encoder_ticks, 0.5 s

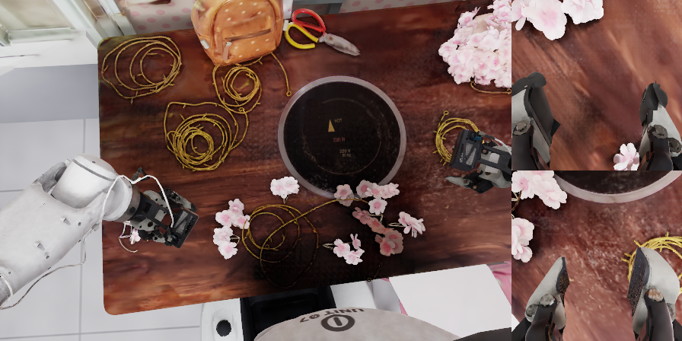R joints 54 -57 -118 -111 -11 -14 -30, 312 -365 133, 25 43 -87, 86 -51 0, 56. L joints 14 -31 14 -92 106 -50 35, 292 228 74, -29 -47 -84, -78 62 -8, 78. Camera 227 73 930, 18 -3 -98, -16 -99 0
2660,1400,703,784,1920,1885,1707,56,2208,1699,2211,1005,3256,1477,2448,78

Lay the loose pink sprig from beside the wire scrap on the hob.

2660,1401,702,783,1923,1886,1709,56,2053,1559,2402,1239,3670,1721,2866,78
